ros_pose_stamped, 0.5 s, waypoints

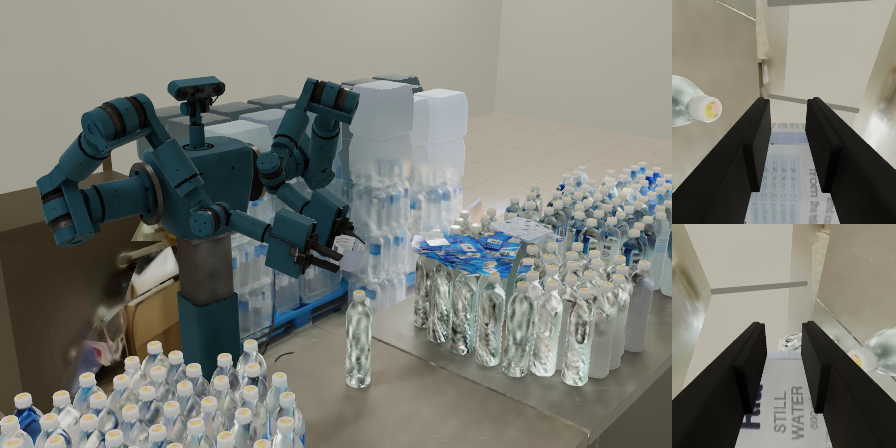R 638 -25 338, 85 47 -26, -25 -7 -96, 22. L 607 66 340, 94 11 -32, 31 10 94, 22. Base. Camera 1813 -992 984, -72 60 -34, 64 77 0
right_pose: {position: {x: 0.6379, y: -0.0255, z: 0.3376}, orientation: {x: -0.671, y: 0.424, z: -0.294, w: 0.533}}
right_gripper: {position: 0.0225}
left_pose: {position: {x: 0.6066, y: 0.0655, z: 0.3398}, orientation: {x: 0.522, y: 0.623, z: 0.421, w: 0.402}}
left_gripper: {position: 0.0224}
base: {forward: 0.0000, left: 0.0000, turn_left: 0.000}

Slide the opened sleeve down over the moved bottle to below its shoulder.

right_pose: {position: {x: 0.6446, y: -0.0150, z: 0.3358}, orientation: {x: -0.637, y: 0.417, z: -0.333, w: 0.556}}
right_gripper: {position: 0.0217}
left_pose: {position: {x: 0.6166, y: 0.0765, z: 0.3397}, orientation: {x: 0.518, y: 0.590, z: 0.443, w: 0.432}}
left_gripper: {position: 0.0222}
base: {forward: 0.0001, left: 0.0001, turn_left: 0.000}
